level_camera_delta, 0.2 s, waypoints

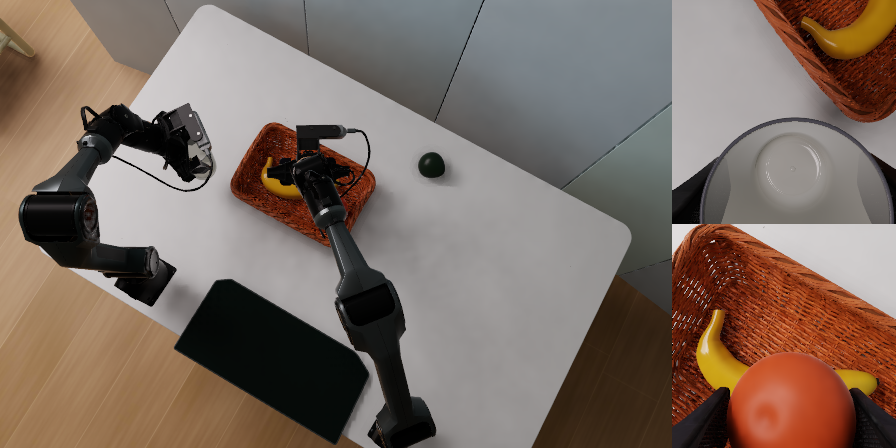R -65 1260 401, -13 93 34, 99 12 5, 63. L -292 1254 433, 44 90 5, 42 -15 -89, 66. Camera 1391, 0 98 22, 100 0 0

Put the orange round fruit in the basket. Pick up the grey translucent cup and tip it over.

R481507528503500502496 L508491500495496498495
